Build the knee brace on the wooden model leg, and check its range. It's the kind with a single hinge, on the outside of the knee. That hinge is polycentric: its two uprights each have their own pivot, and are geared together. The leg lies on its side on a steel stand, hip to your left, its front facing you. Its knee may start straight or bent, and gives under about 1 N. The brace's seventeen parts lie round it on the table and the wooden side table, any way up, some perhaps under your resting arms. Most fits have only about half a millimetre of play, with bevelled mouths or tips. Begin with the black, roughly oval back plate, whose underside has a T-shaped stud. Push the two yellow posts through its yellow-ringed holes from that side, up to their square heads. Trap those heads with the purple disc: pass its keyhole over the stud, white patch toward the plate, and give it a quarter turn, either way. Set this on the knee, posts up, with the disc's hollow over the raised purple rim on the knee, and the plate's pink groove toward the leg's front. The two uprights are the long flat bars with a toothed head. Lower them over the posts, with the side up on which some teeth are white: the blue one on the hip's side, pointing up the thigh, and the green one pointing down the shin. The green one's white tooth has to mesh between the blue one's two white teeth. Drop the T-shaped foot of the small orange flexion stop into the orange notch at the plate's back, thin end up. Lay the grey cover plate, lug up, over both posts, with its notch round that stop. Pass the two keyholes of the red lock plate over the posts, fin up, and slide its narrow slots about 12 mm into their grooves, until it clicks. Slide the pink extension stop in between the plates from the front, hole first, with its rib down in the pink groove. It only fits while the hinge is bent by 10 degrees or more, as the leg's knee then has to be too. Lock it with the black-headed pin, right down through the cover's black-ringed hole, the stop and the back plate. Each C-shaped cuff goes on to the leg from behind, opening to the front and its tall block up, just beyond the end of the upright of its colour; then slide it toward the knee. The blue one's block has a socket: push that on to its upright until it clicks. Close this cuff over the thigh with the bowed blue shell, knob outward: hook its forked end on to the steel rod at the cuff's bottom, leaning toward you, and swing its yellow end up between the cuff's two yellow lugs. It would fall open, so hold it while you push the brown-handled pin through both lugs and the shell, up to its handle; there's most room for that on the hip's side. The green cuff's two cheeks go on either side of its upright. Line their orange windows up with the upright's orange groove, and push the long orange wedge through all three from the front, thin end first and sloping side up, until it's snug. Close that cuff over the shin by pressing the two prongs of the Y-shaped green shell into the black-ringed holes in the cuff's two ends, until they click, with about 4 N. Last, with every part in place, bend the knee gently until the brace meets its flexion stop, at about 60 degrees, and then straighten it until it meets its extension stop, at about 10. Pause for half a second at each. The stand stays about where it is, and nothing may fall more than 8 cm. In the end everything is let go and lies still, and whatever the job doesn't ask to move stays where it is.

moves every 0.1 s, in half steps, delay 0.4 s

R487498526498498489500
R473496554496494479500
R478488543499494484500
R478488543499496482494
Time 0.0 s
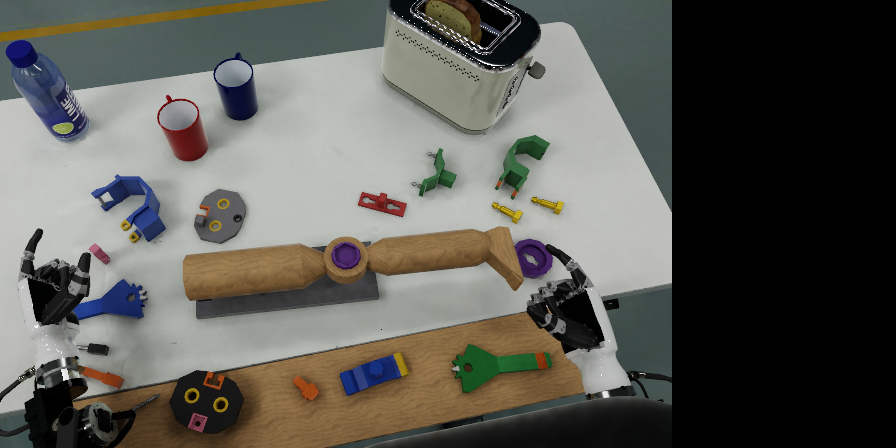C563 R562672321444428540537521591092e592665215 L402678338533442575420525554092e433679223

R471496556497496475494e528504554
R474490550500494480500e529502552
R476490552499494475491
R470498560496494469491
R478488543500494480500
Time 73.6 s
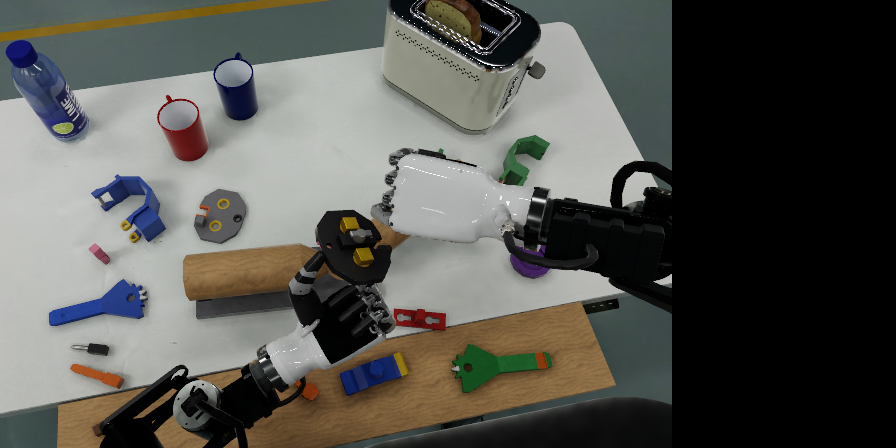C563 R519646334475595517404474509033e615603280 L502649321510422562587537532079e415666243

R539538507493522497507 L494504501512488512490
R537536507494522497510 L496502501512488514490
R545544511492526499510 L494502501515484519490
R537538507492522499506 L494502501512488514490
R539538509494522499510 L496502501512488512490
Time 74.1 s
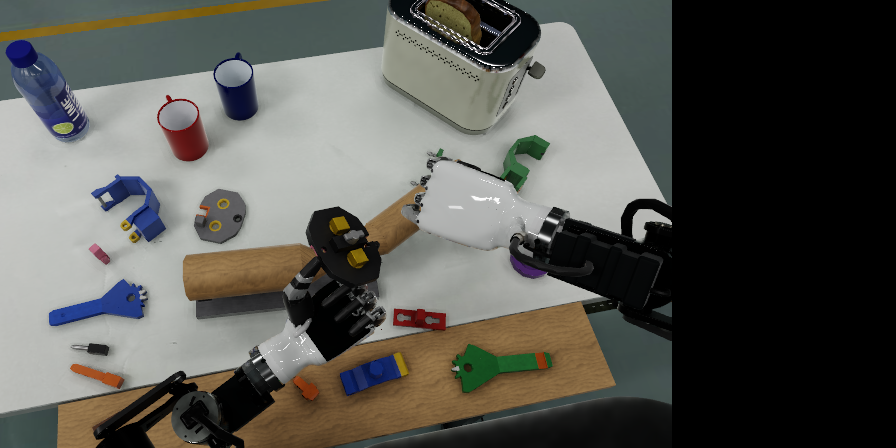C563 R530656337482597516407477530045e618604277 L500649321514417554577544547079e414665242

R545544511492526499510 L496502501515486517490
R539540507493522497506 L498502502512488514490
R537538509494520497510 L498500502512488514490
R543544510492526499510 L498500502515486517490
R537540509492522499506 L498500502514488513490
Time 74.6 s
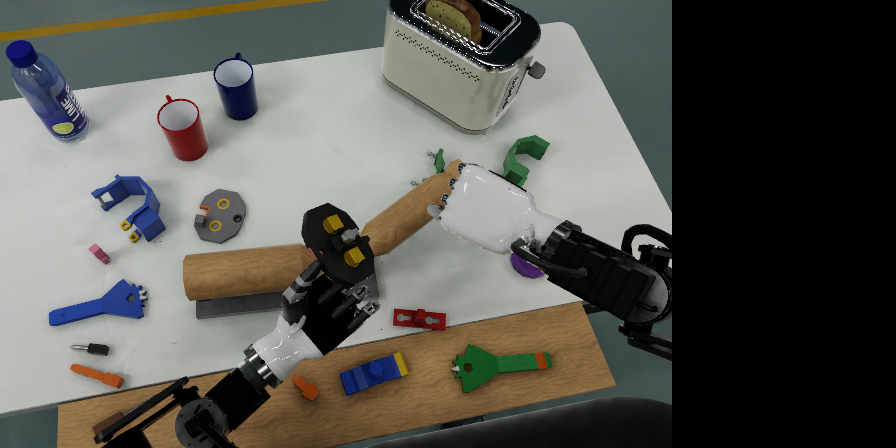C563 R542667340486598514417481552058e619607276 L499650322522413544562547563079e414665242

R535540509493520497511 L500502502512488512490e509508496
R545544511493526497511 L499502504515486517490
R535538507494522499507 L497500504512488512490
R535540509494522499500 L497502504512488514490
R544546512493526497500 L499502504515484517490
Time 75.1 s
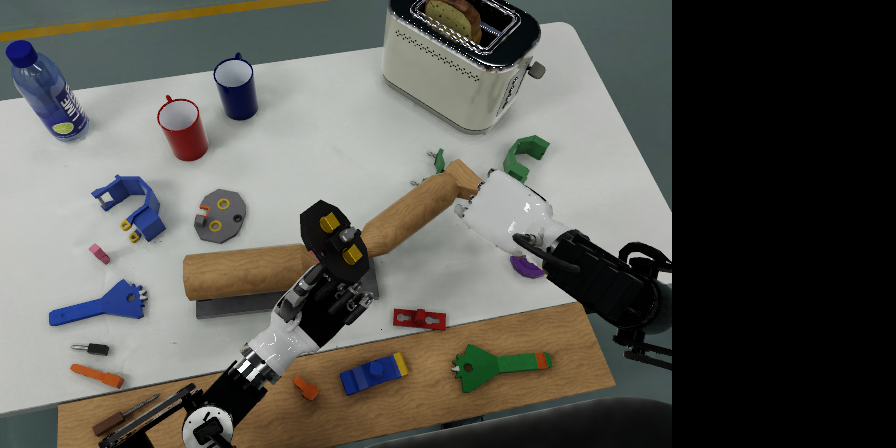C563 R552676343491599511429486569070e618610277 L498650323529412536547547575079e414666242

R537540507493520497500e498534502 L499500504512488512490
R535538509492520499500e498538500 L500500502512488514490
R548558503488528498500 L497500504517484519490
R538544505493522497500 L499498504514488513490
R533540508494520497500 L499500504512488512490e514514490
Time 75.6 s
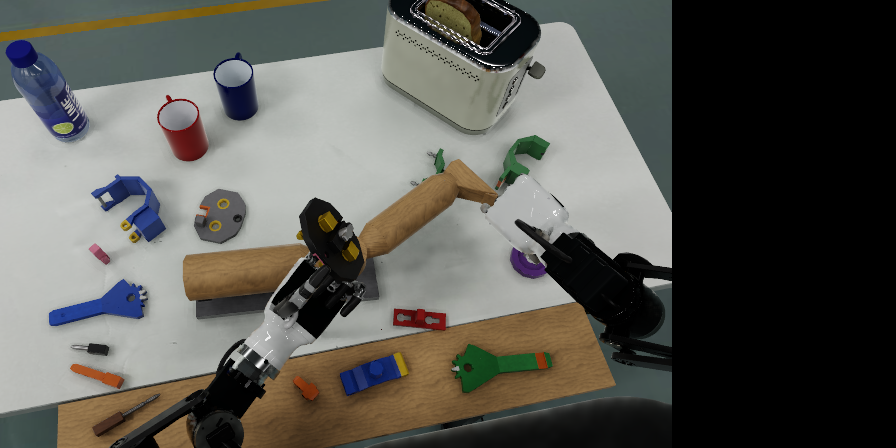C563 R562685346495600508445490583075e617615279 L497650324537412530531542585079e416667241

R542544512492526499500 L499500504515486517490e515516487
R535538507492522499500 L495502505510488512490
R520538504496514497500e493542497 L495502505510488512490
R512542502498510500500e493548495 L497500504512488512490
R514556488492508499500 L500502502510492510490e514514488
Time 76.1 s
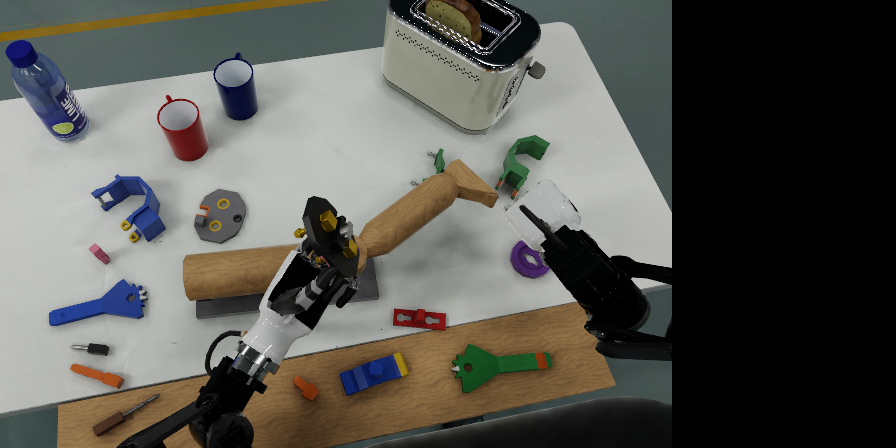C563 R573696348498600502462498593075e616622279 L497650325547415524515534593079e417668241

R509538498496506499500 L500500502508494510490e515516485
R500520500 L495502503503494505490
R498508498 L495502505510488510490
Re502518488 L497502507517482519490
Re503522486 L497504507518480522490
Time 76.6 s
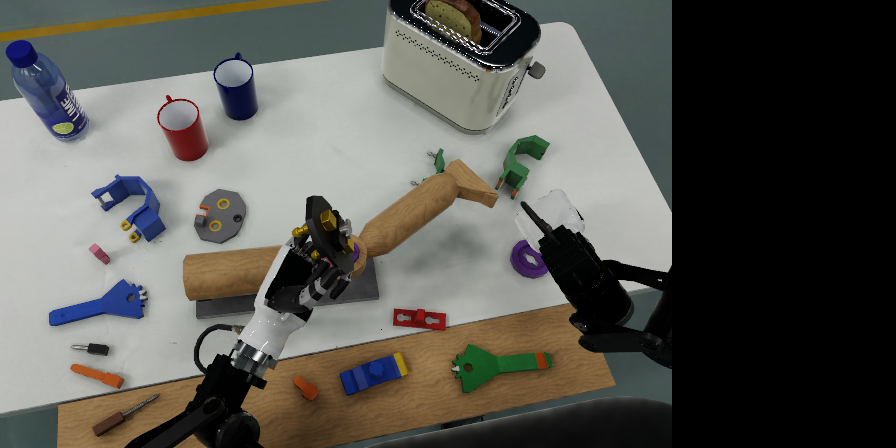C563 R579706349500600498474501597075e614630279 L496650325555419520501525597079e420670240

R500514490 L495500507520480522490e520514492
R497508495 L496502509518482522490e522516490
R497494504 L491506513515484517490
R500498502 L492504509512488512490
Re503520486 L494502509512488512490
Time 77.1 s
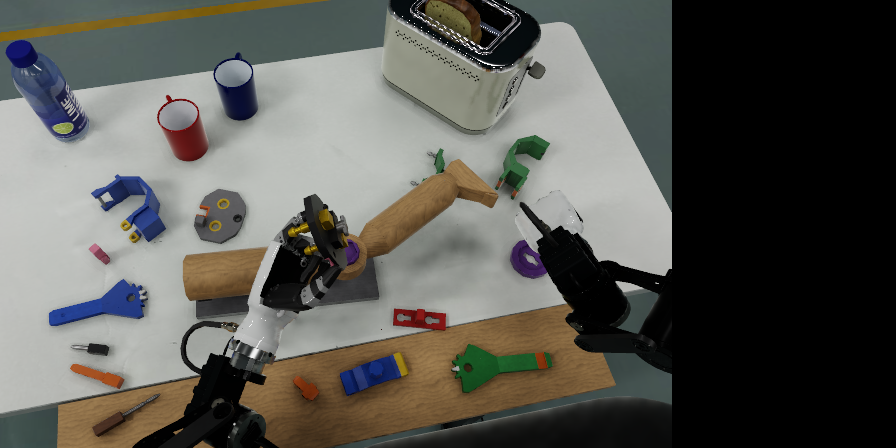C563 R579708349500600498474502597075e614633278 L495650327566427517484508598079e422672240

Re501522484 L496502509513488515490e517510495
R502512488 L497502507510490512490e518512491
L495504503
R501494504
R501496504
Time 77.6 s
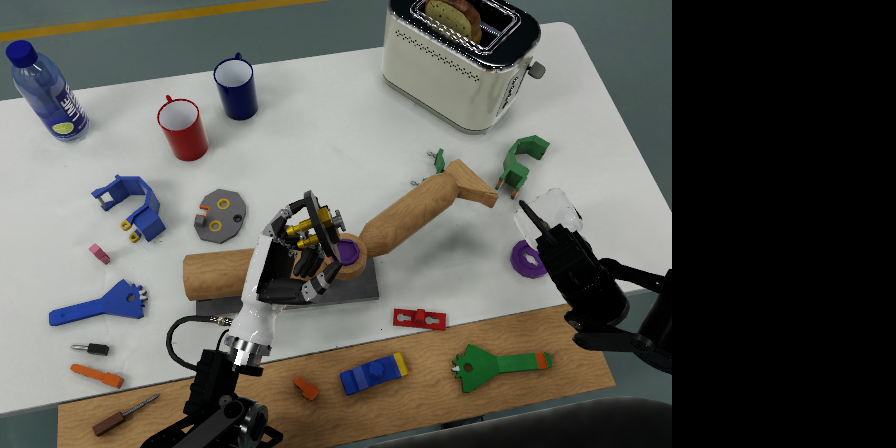C563 R579708349500600498474502597075e614634277 L494651329574435516472492596079e426673239

hold
hold
hold
hold
hold
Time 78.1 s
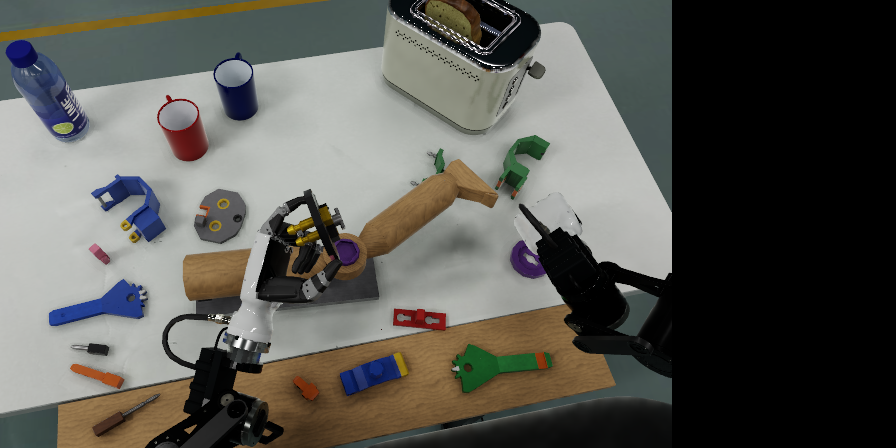C563 R579707349500600498474502597075e614636277 L493651330575436518469490595079e427674238

R500504500
R500510500
R498512500
R498514500
R498512500e496524487
R498512498e497528485
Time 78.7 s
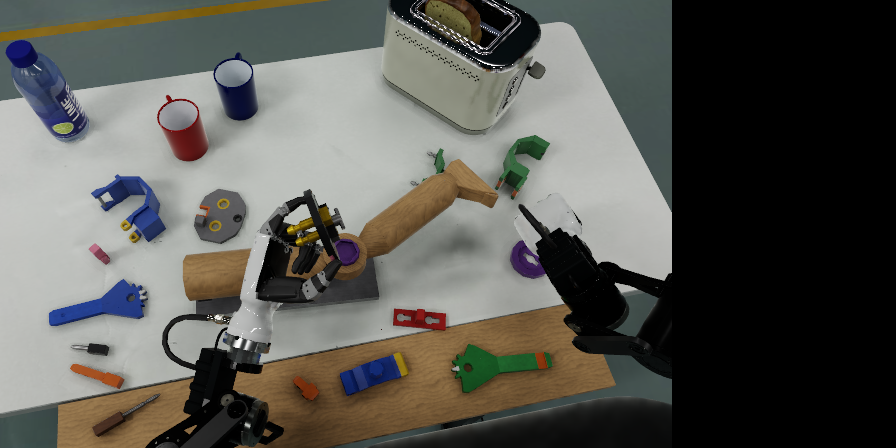C563 R579708349500600498474501597075e613637276 L493651330575436518469490595079e427674238

R500522488
R499516494
R500512500
R500514500
R498514500e496518491
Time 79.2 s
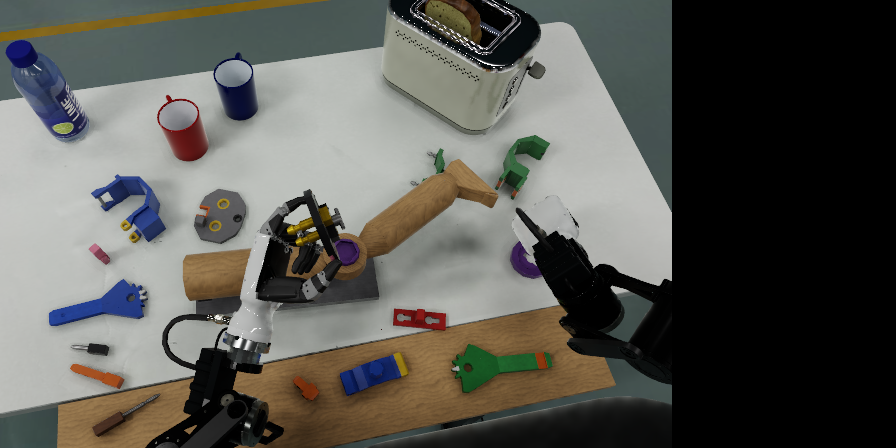C563 R579711349500600498474502597075e613640275 L493651330575436518469490595079e427674238

R498512500e496520489
R500516492
R501510496
R500506502
R498506500
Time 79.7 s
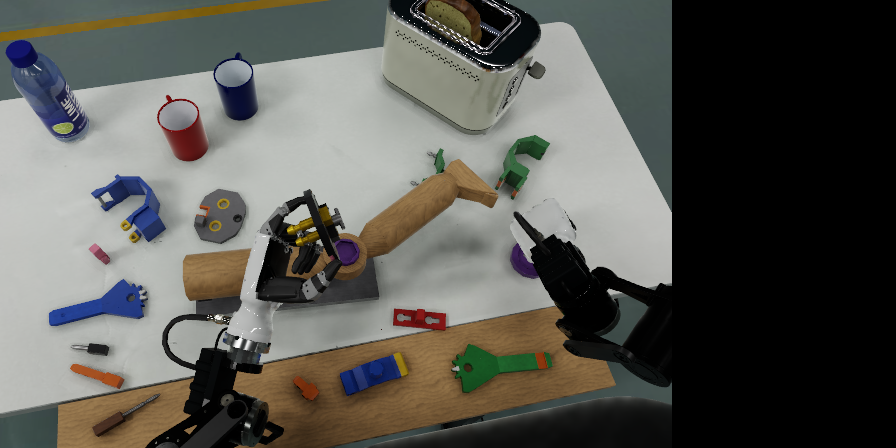C563 R579714350500600499474501597075e612643274 L493651330575436518469490595079e427674238

R498508500
R498504500500500500460
R498502500500500500460
R500500500500500500460
R500500500500500500460
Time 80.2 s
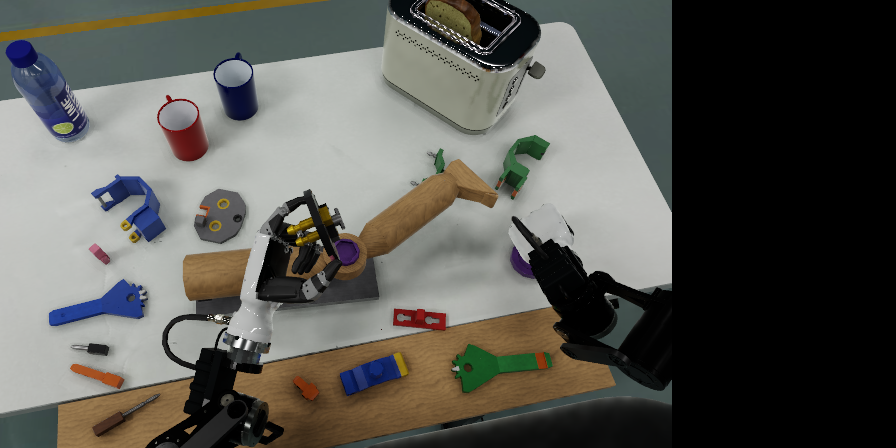C563 R579716349500600498474502597075e611644273 L493651330575436518469490595079e427674238

R498500500500500500460
hold
hold
R500500500
hold
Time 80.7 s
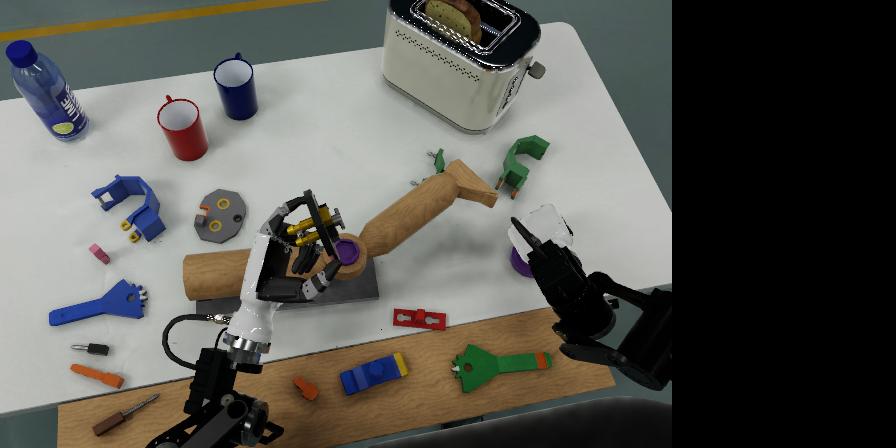C563 R579716349500600498474502597065e611644274 L493651330575436518469490595079e427674238

R488470500497500507490
R475440501495502513490
R458440508496504522490
R444462506491506527490
R459480502492502519490e488518500
R455478504494502519490e486522499
R441484491487504526490
R452480497492504523490
R447468498491504525490
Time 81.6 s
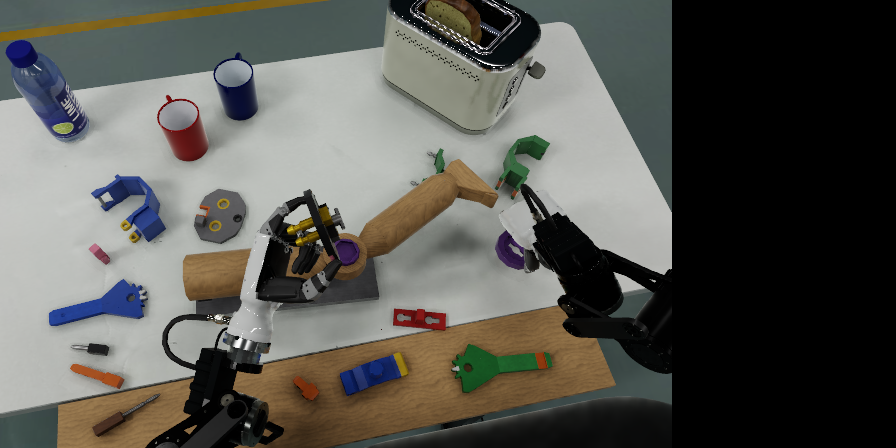C563 R568704350481598493477503597065e611643275 L493651330575436518469490595079e427674238

R434460496486506530490
R423448496486506532490
R424446492485506534490
R425440490485506534490
R427438488484506532490
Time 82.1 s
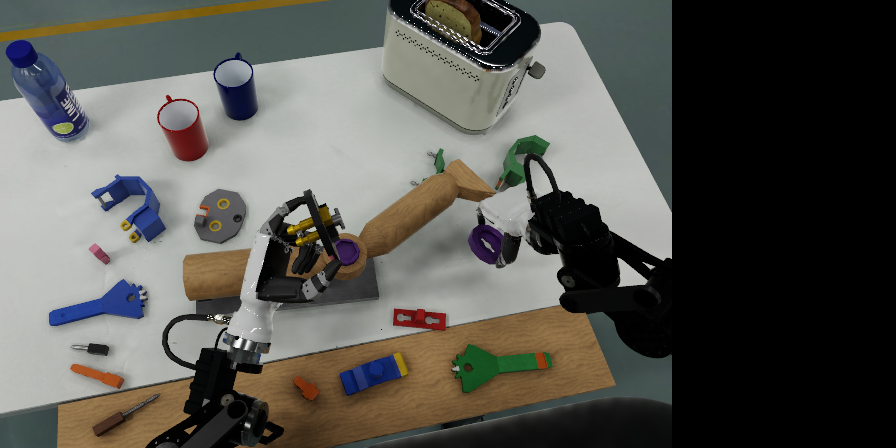C563 R554698348458589482480510598065e607646277 L493651330575436518469490595079e427674238

R427432486484506532490e513428541
R428428484482508531490e535378549
R461398511489516526490
R453392509491512527490
R448400494487508528490
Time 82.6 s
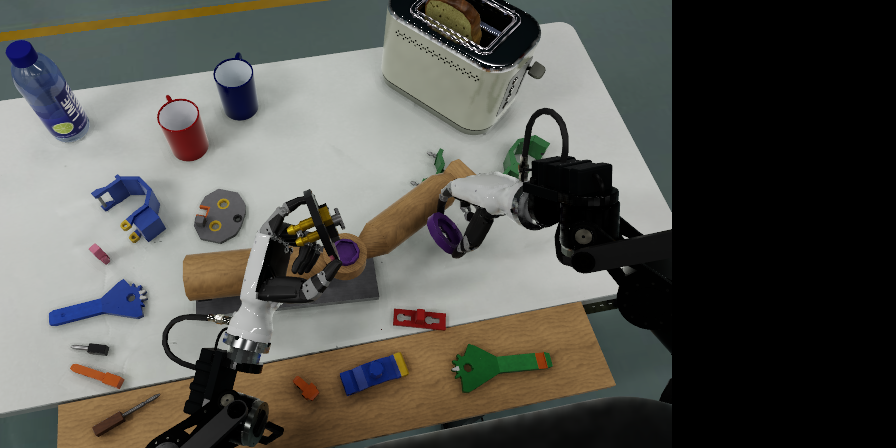C563 R531686341431565468478523595065e602644282 L493651330575436518469490595079e427674238

R447398492486508530490
R450402486485508528490
R450402482483508527490e496436509
R461432491491506517490
R474464499500502508490
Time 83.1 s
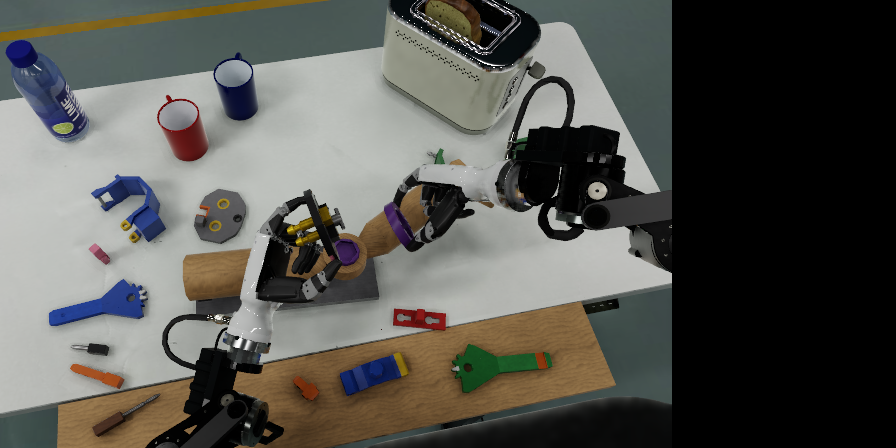C563 R517662337414538467480535592065e605623290 L493651330575436518469490595079e427674238

R479488492
R483490493499500504490e493470505
R487492495e495464503
R489478504504502503490
R488486500
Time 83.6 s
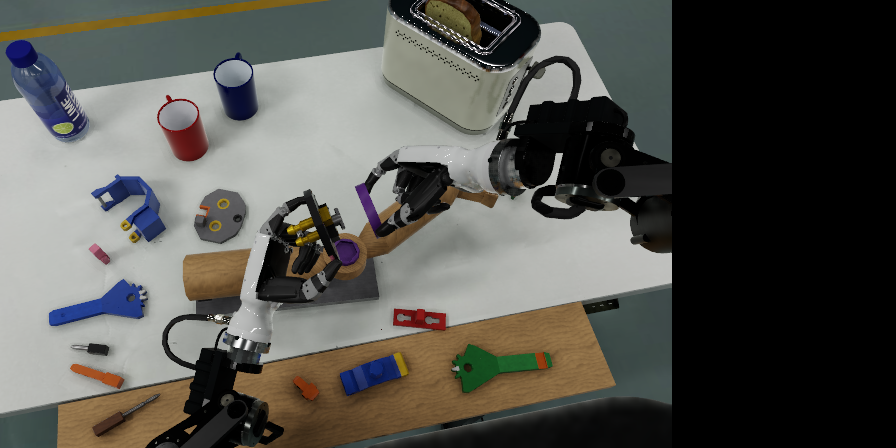C563 R508649334408522467479541589065e604614292 L493651330575436518469490595079e427674238

R489494496500500502490
R489494496e494472501
R492496499e494464499
R495480507
R499488504
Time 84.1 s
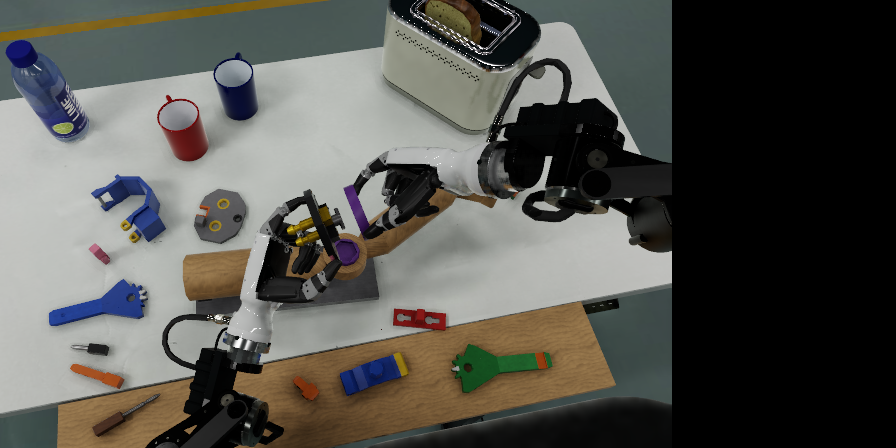C563 R504648332408521467478542588065e602609293 L493651330575436518469490595079e427674238

R502496502
hold
hold
hold
R496502499498500502490
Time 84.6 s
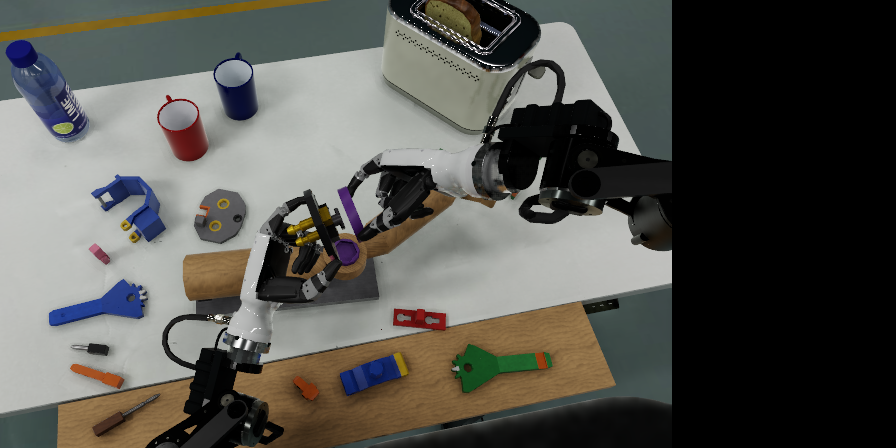C563 R503648332408520467478541588065e601605293 L493651330575436518469490595079e427674238

R493504497496500501490
R491508496494500501490
R493508497e489476502
R493506497e490470500
R485484501
R488496498
R489504494
R487504493e487480502
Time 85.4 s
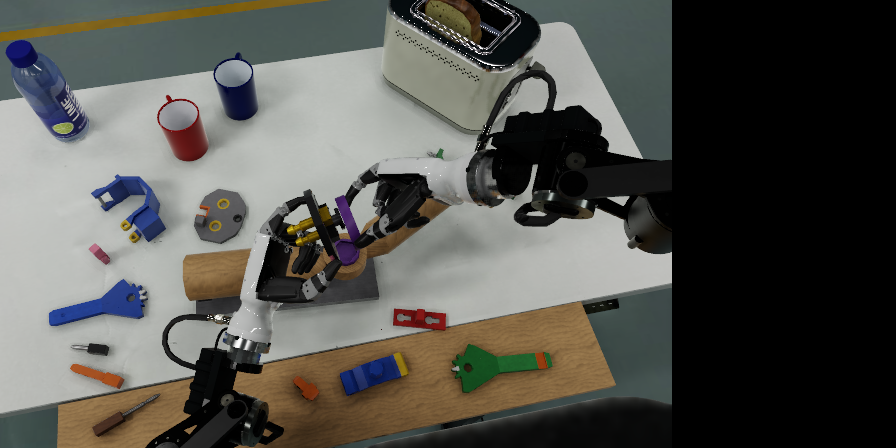C563 R502649331407518467478545587065e600603293 L493651330575436518469490595079e427674238

R491504494e488474500
R500500500500500500490 L500496500
R500500500 L500496500
hold
hold
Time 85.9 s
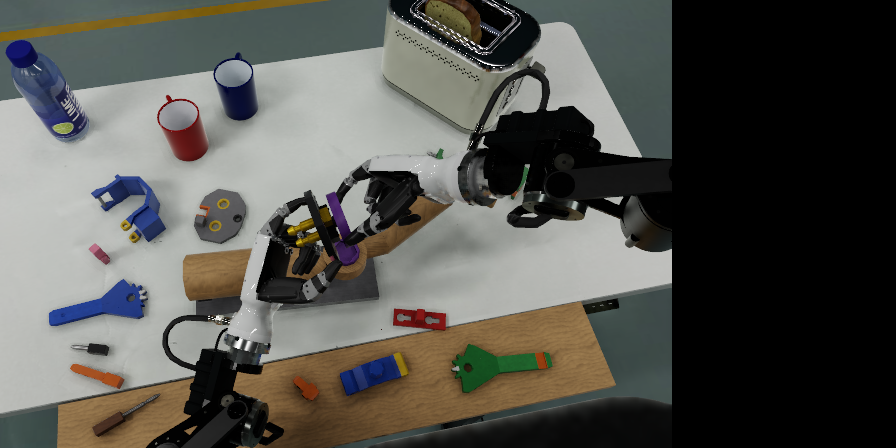C563 R499649331407518467478544587065e598600294 L493652330575436518469491595079e427675238

R500504498
R498504498
hold
Re496492501
Re496492501
R500500500
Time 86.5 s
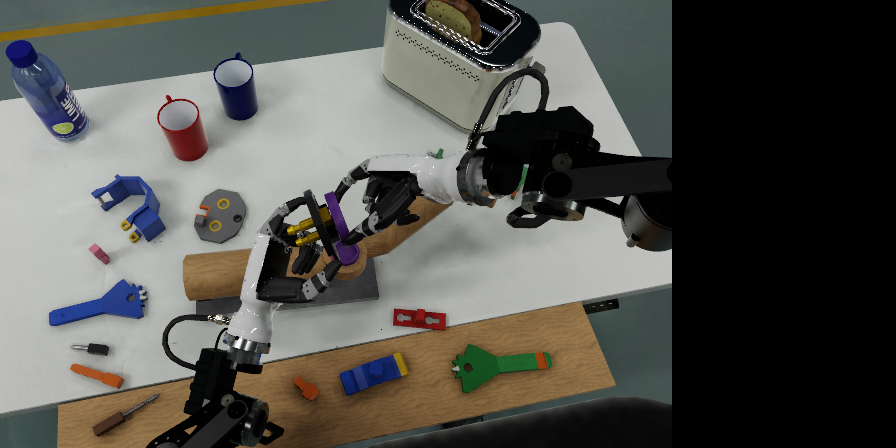C563 R499649331407517468478544587065e598599294 L493651330575436518469491595079e427675238

hold
hold
hold
R500502500513498505490
R500502500529496510490
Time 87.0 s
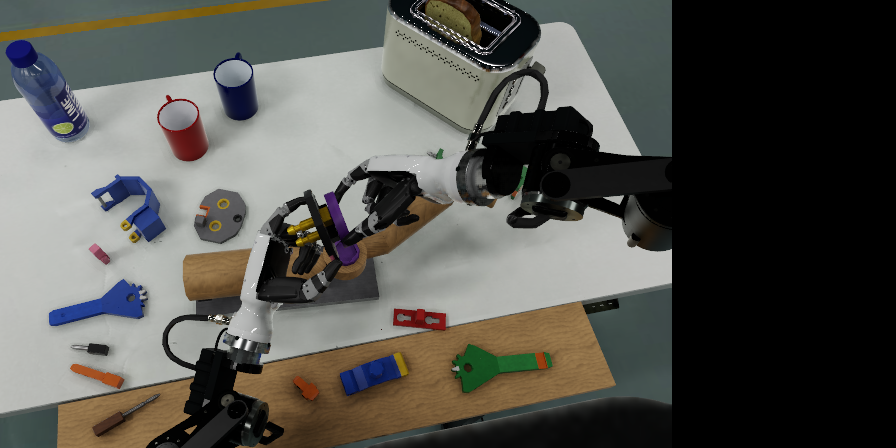C563 R499649331407517468478544587065e598599294 L493651330575436518469491595079e427675238

R502502500530494512490
R504502499528494511490
R504502499530494512490
R504504501530494512490
R502504500530494512490
R502504500530494512490
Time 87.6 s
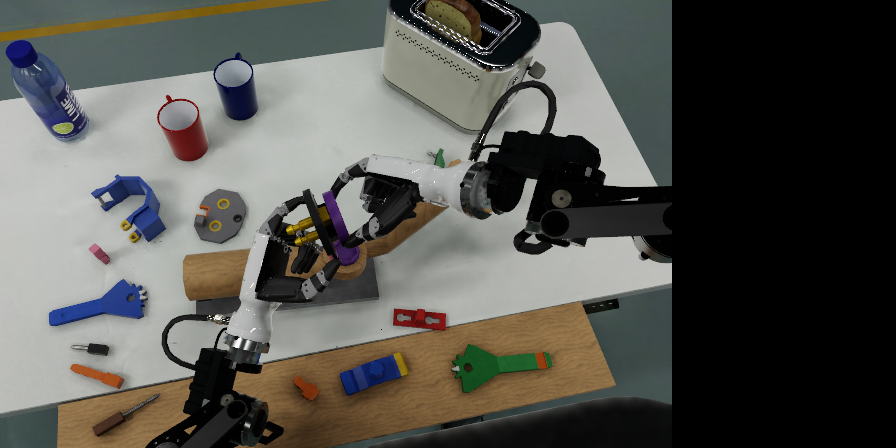C563 R499649331407518468472522593065e601601292 L493651330575436518469491595079e427675238

R504504501528494511490
R504504501528494511490
R502504500530496512490
R502504500530496512490
R502504500531494510490
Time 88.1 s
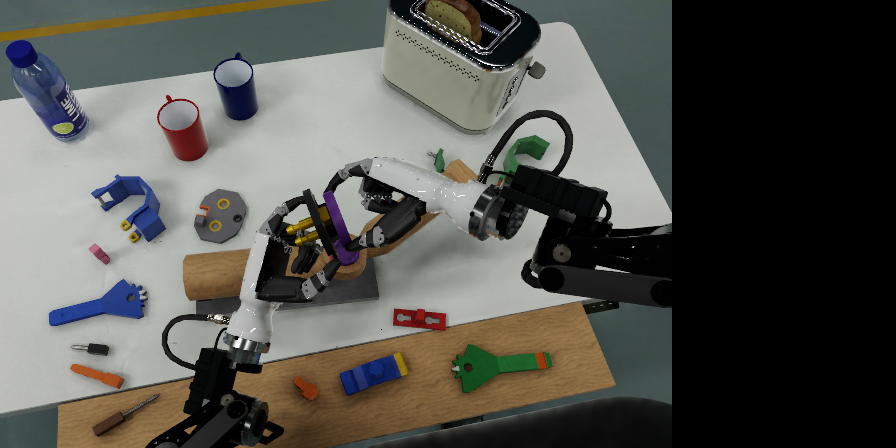C563 R499649332407518467465489593065e604605291 L493651330575436518469490595079e427674238

R502504502531494510490e507544497
R500504502530494512490e507552495
R504510503528494511490 L500504502
R502508502529494510490 L500504502
R500504502530494512490
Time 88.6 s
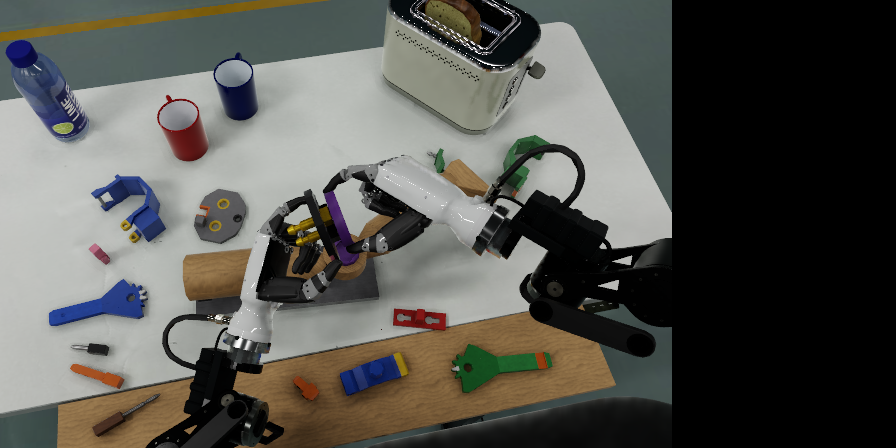C563 R499649332407519467462458582065e604612291 L493651330574436517469490595079e427674238

R500504502530494512490e498562489
R500504502531494510490e499568485
R504512501528494511490 L502506500
R502508500530494512490 L500504500
R500508500530494512490
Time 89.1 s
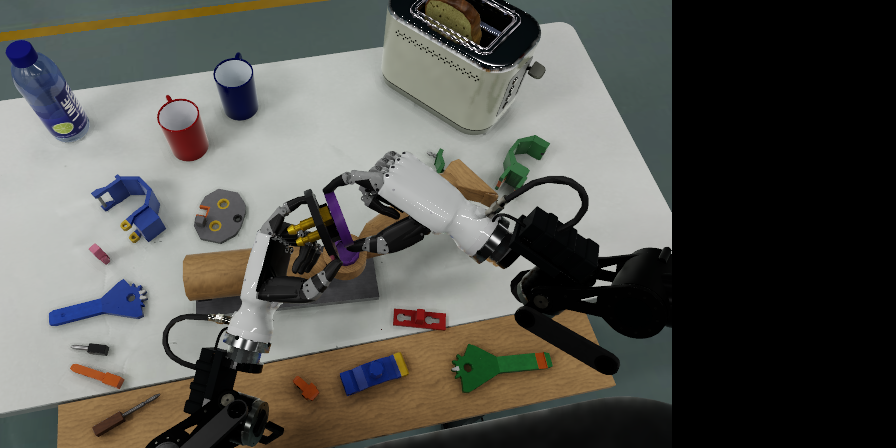C563 R498649332408519467463432563065e604624290 L493650330574435517469490595079e427674238

R500510500528494511490
R500510500513498507490 L500504500
R498508500
hold
L500496500
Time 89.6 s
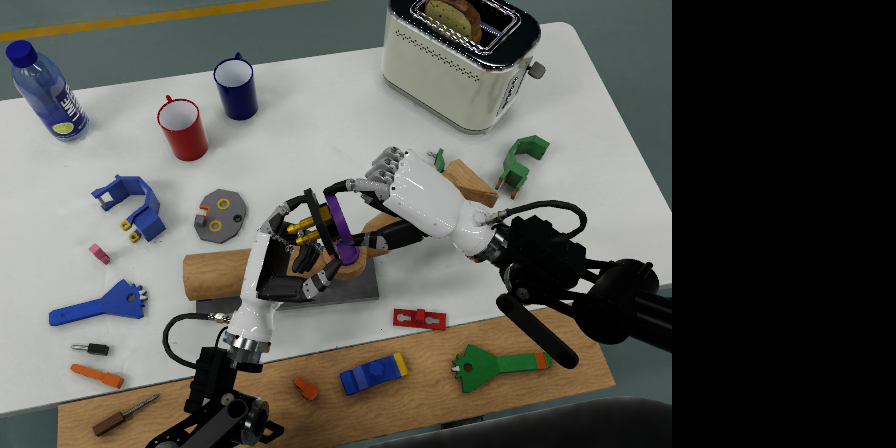C563 R499649333408519467468413537065e602640286 L493651330575436517470490595079e427674238

hold
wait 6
R500500500502498500520
R500500500502498500520
R500500500500500500514
hold
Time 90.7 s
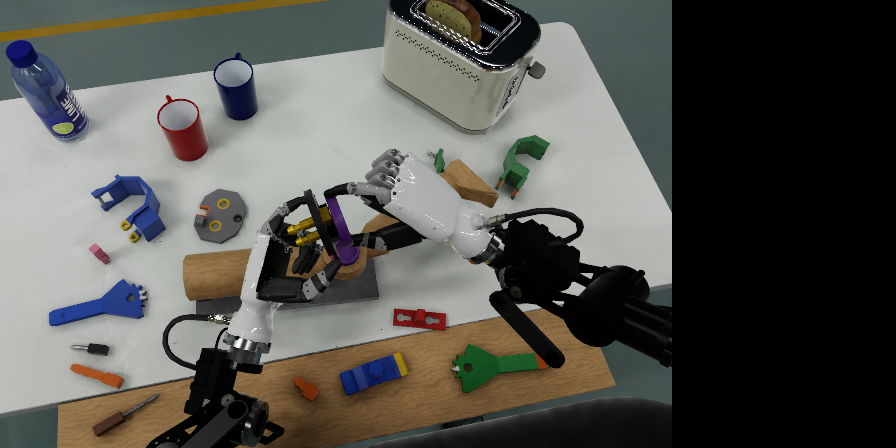C563 R499650333407518467470412538065e600644285 L493651330575436518469491595079e427675238

hold
hold
hold
hold
hold
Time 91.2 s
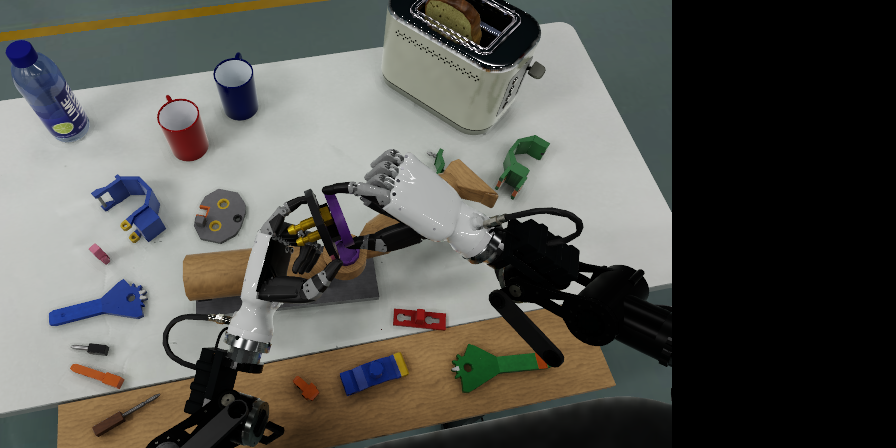C563 R499650333407518467469412537076e601644284 L493651330575436518469490595079e427674238

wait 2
R527494507496502499500
R552490516492502500500
R541494512494502499500
R518504501484506499500e518520469 L496502499498504512490
R507504493471508503500e520528461 L494504497495506526490
R505522485461508503505 L493502497497506536490e452476497
R505512487465510502505 L494500497497506538490e451472499
R505508487467510502506 L491500496497504536490
R503510486465508502505e514516468 L491500496499506538490
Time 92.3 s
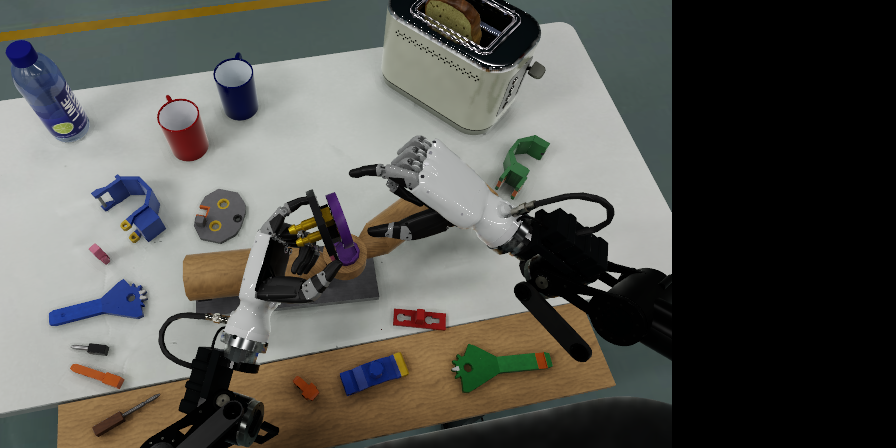C563 R506648334406513468472418550076e606644280 L493652330580443518472490596079e423672238

R503510486465508502506e512518468 L493500497497506538490
R499516482465510502505 L493498497497506538490
R501510486467510502505 L493500495497506538490
R502506488467508502500 L493500497497506538490
R502506488467508502500 L493500497497506538490
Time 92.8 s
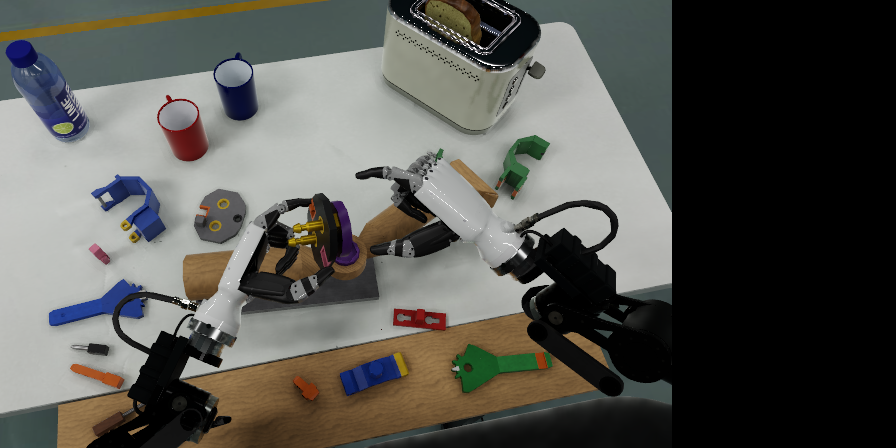C563 R507651332403502475479438576083e610646273 L492654329596475515482487597079e411663240

R503504486467510502500e507504485 L493498497499506538490
R503506486467510502500e505506487 L493498497499506538490
R499510485465508503500 L492498499497506538490
R494504491477506502500 L494496499499504528490
R489500492490502500500 L496494499501502516490
